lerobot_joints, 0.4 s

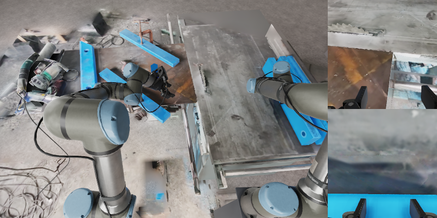R joints -96 -121 -101 -44 64 -100, 593 -691 34, 2 -41 -91, 100 5 0, 62. L joints -97 -115 -105 -32 51 64, 596 -4 141, 15 -68 -72, -98 -21 -1, 75. Camera -103 47 995, 56 0 -83, -3 -100 -1
{"right_j1.pos": -96.1, "right_j2.pos": -121.3, "right_j3.pos": -101.3, "right_j4.pos": -44.1, "right_j5.pos": 64.2, "right_j6.pos": -99.8, "right_grip.pos": 71, "left_j1.pos": -97.1, "left_j2.pos": -114.8, "left_j3.pos": -105.1, "left_j4.pos": -32.0, "left_j5.pos": 50.7, "left_j6.pos": 63.9, "left_grip.pos": 85}

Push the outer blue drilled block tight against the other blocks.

{"right_j1.pos": -97.1, "right_j2.pos": -121.9, "right_j3.pos": -100.6, "right_j4.pos": -43.8, "right_j5.pos": 64.1, "right_j6.pos": -101.0, "right_grip.pos": 70, "left_j1.pos": -97.1, "left_j2.pos": -114.8, "left_j3.pos": -105.1, "left_j4.pos": -32.0, "left_j5.pos": 50.7, "left_j6.pos": 63.9, "left_grip.pos": 85}
